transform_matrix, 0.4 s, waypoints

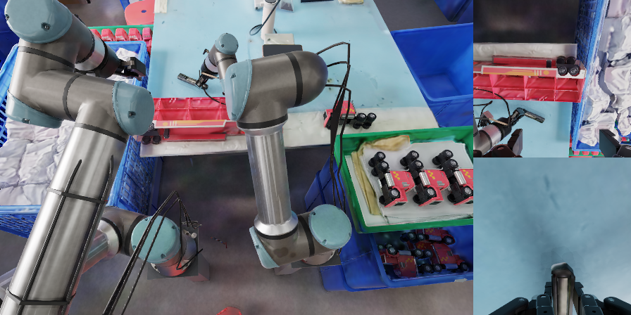R 696 130 37, 28 41 -87, -83 56 0, 27. L 368 287 414, 48 -1 -88, 1 100 0, 87. Camera -163 25 930, 47 -3 -88, -7 -100 -1
right matrix: -0.488 -0.827 0.278 0.696 -0.721 0.562 0.407 0.130 -0.493 -0.002 -0.870 0.037; gripper: 0.027
left matrix: -0.879 0.014 0.477 0.368 0.011 1.000 -0.009 0.287 -0.477 -0.002 -0.879 0.414; gripper: 0.087

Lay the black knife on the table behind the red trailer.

right matrix: -0.490 -0.826 0.278 0.696 -0.719 0.563 0.407 0.130 -0.493 -0.001 -0.870 0.028; gripper: 0.000
